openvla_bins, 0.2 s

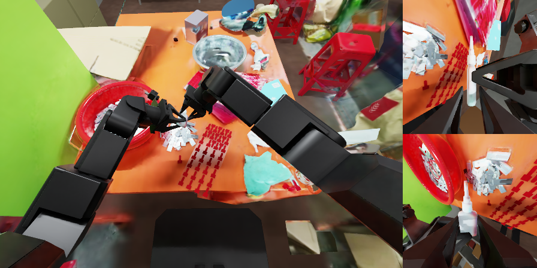R -57 -68 571, -61 53 59, 79 48 39, 34. L -72 -42 554, 74 14 65, 61 -53 -59, 30. Base. Camera 642, -1 -49 -87

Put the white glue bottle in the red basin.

128 128 128 128 128 128 0 128 128 128 128 128 128 0 128 128 128
